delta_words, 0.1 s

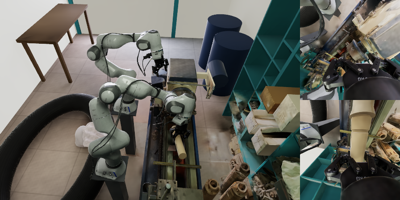R 187 1115 690, -15 92 -36, 99 17 2, 50. L 97 926 1186, 23 96 -14, 74 -8 66, 88. Camera 1706, 0 72 70, 100 0 0

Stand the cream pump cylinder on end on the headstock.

R left 21 up 6 away 24 tipaway 10 ccw 1 tipleft 1 close 41 L left 7 up 7 near 10 tipaway 2 cw 5 tipleft 2
